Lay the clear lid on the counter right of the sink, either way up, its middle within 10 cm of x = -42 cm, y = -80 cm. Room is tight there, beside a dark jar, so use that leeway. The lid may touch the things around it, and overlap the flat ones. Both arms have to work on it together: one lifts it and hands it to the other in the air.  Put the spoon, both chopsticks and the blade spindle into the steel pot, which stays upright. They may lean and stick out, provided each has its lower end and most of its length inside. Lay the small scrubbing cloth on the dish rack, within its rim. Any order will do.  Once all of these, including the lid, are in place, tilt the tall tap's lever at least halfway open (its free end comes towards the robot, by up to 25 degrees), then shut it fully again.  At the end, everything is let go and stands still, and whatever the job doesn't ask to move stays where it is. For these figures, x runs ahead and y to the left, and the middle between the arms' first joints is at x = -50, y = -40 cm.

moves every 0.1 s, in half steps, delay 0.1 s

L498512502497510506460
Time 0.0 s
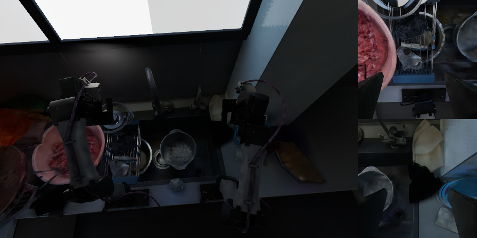C562 R554674350493558581600503506087 L417672338498589547600498507087

L498524504497520510460
L495546508494538519467
L495556510493552527488
L493576509492572539493
L487586513491586545500
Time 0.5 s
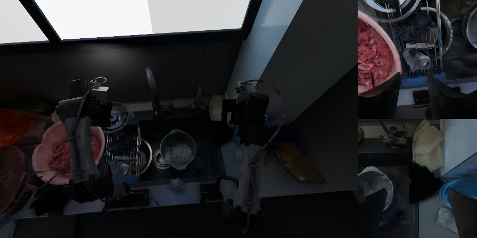C562 R554674350493558581600503506087 L417683341500591541599505488037

L482602516488600553500
L479612526486606555500
L477616530486598553500
L474614533485588549500
L477600532486564537500
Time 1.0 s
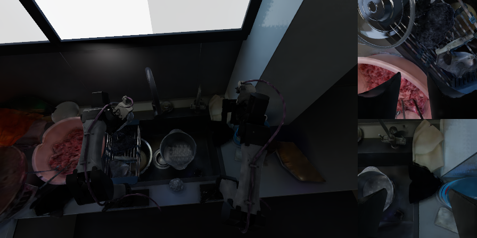C562 R554674350493558581600503506087 L414708347496593536570528434037

L479592530487546527500
L485564525492528515500
L490546519495516510500
L495524512497508506500
L497512506
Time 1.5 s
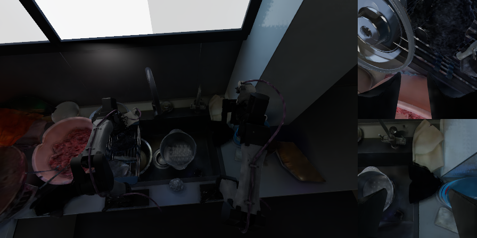C562 R554674350493558581600503506087 L411724352492594532548532418037

hold
hold
hold
hold
hold
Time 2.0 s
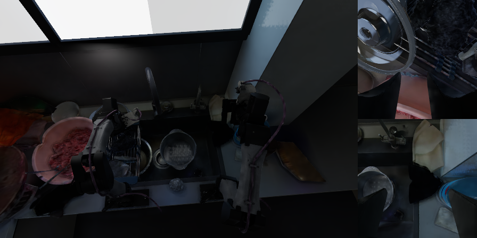C562 R554674350493558581600503506087 L411725352491594532547532418037

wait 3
L497516506
L497532514502500500500
L494548515502500500500
L493556513
L493550511
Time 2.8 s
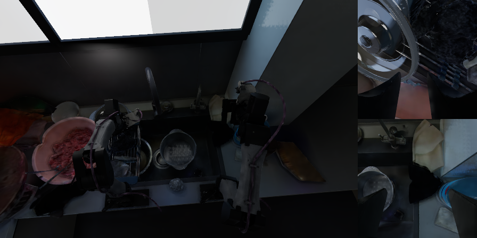C562 R554674350493558581600503506087 L410730356491594534546534418037

L493544509
L493532507
L495526506
L496514504
L496506500
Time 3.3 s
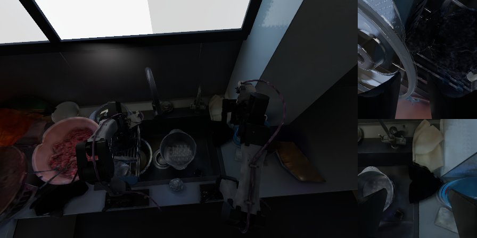C562 R554674350493558581600503506087 L410739358491594533545534418037

hold
hold
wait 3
L498500500502500500463
L498500502502502500463
L498498500502500498484
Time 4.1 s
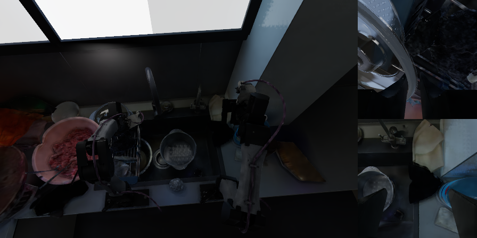C562 R554674350493558581600503506087 L410739358491594533545534417013

L498496500502498498491
L498496500502498498491
L498496500500498498491
L508486501504498498491
L518476504506498499491
L536454506512500499491
L552434507518500502491
L575420490526508497491
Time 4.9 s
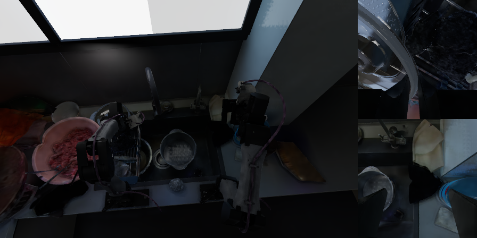C562 R554674350493558581600503506087 L412739357491594533544533417010

L587412477535514494491
L596424444537524490491
L608440425540534486491
R485508492494500501500 L599462396534546500491
R469516485487500505500 L589476381529552513491
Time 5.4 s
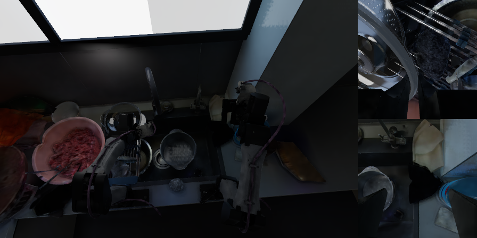C562 R554675350493558581600504506087 L431730344502587549531546417010

R441530468475500505500 L572486385519558532491
R424538458469502507500 L557492395509558549491
R403550444457504504500 L565496420501554552491
R396558437451508503500 L579494436495550548491
R390566434448514497500 L608490453495544528491
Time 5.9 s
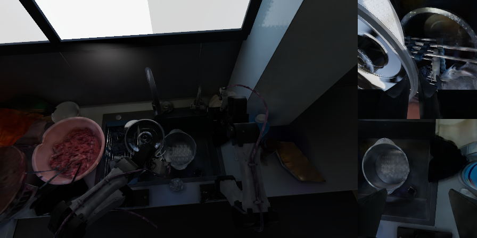C562 R534687337484580558599509515087 L452735315505591541469540414010

R390566436451520491500 L636476468495542506491
R397578445455526487500 L659460483498538482491
R402588456457532483500 L663462481493536471491
R427594472469532487500 L649464478489532467491
R448602482475530487500 L633464476487530468491
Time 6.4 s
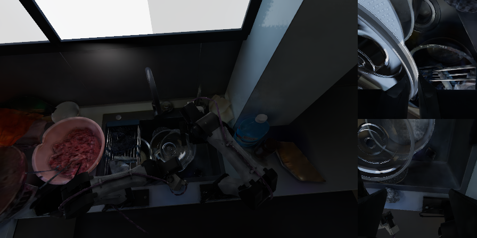C562 R513703325494596528599503510087 L475735308513594531445533423010

R472580495489524493500 L607462481491524473491
R486560501496516496500 L590460485493522475491
R496532502500510498500 L565462495498514480491
R500516502500506496500 L548464499502508484491
R500508502 L528476499501506490491
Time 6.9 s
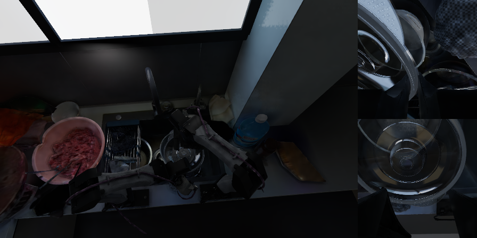C562 R507717324500598520600500499087 L488734304526594521439533428010

R500506502 L518486500501504494491
R500504502 L516484502503504494491
R500504502 L516484502503502494491
R500504502 L518482502503502492491
R500504502 L516482502503502492491
R500504502 L516482502503502492491
R500504502 L516482502503502492491
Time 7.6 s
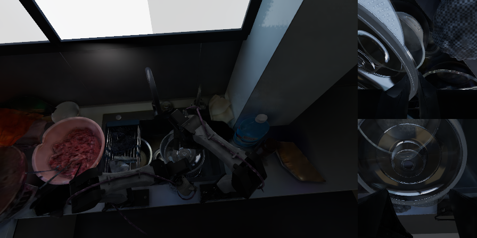C562 R507717324501598520600499498087 L489735304526594520438532428010

L516482502503502492491
L516482502503502492491
L516482502503502492491
L516482502503502494491
L514484503503502494491
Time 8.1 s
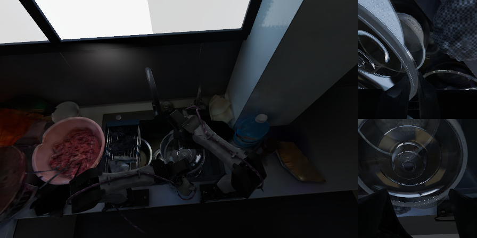C562 R507717324502598520600498498087 L489735304526594520438533429010

L514484505503500494491
L512484505503500494491
L512484505503500494491
L512484505503500494491
L512484505503500494491
L512484505503500494491
L512484505503500494491
L510488503
L504492502
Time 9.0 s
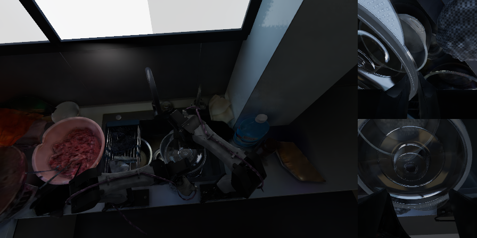C562 R507718324502598520600498498087 L490733304528594521438534429010

hold
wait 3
R496514502502500502500
R490526501
R488542497504500502500
R486550497
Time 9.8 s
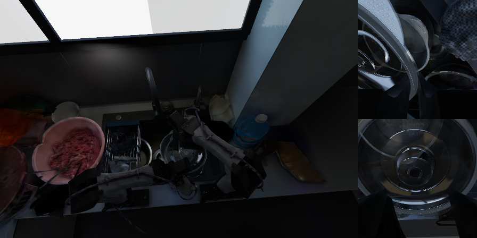C562 R506721324500598522600500498087 L491732304529593521439535429010

R494552495
R498548498502502498500
R502540498
R504534498
R504528500
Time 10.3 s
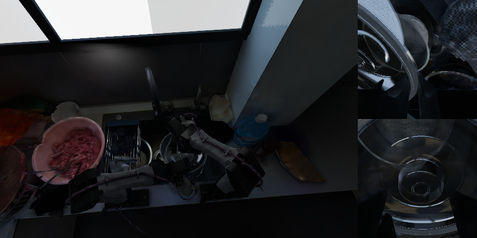C562 R504731324499597524600501499087 L491732304529593521439535429010

R504522500
R504512500
R504504500
hold
hold
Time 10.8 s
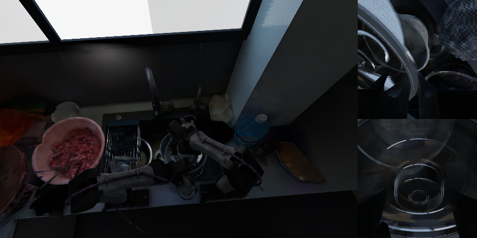C562 R505735324500597523600501499087 L491732304529593521439535429010

R500498502500502500460
R500498502500504500460
R500498502500502500470
R500498502500500500476
R498498502500500500476
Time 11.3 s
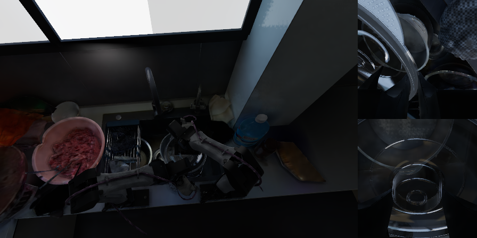C562 R505735324500597523600500498065 L490733304528593521439535429010

R498498502500502500476
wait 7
R498498504
R498498504
R498498504
R498498504
R498498504 L502500500500502500535
R498496504502502502490 L502500500502502500535
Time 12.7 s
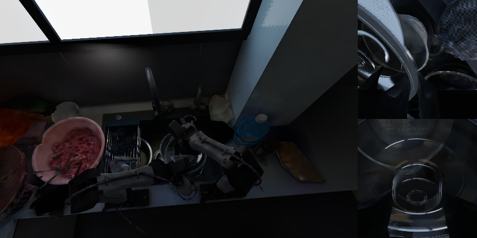C562 R505735323501597523600500498065 L491732304529593521438535429014

R498496504 L500502500500500502525
R497492506 L490510497
R497492506 L483498490500498502500
R498492504 L476484483500498500500
R497492506 L461460474503500494500
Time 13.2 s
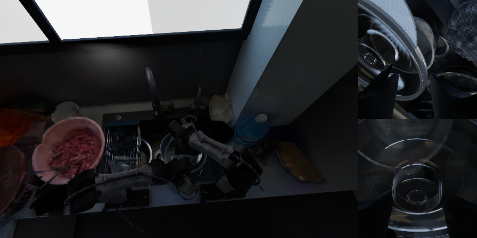C562 R505736323502598522600499496065 L492729305533592523439539431044

R497492506504496502490 L449446468505500492500
R497492506504494502490 L413446483503488492500
R498492504504494502490 L381456500501478494500
R505478507506502503490 L357484519496462500500
R515466510508510503490 L346512532493454505500
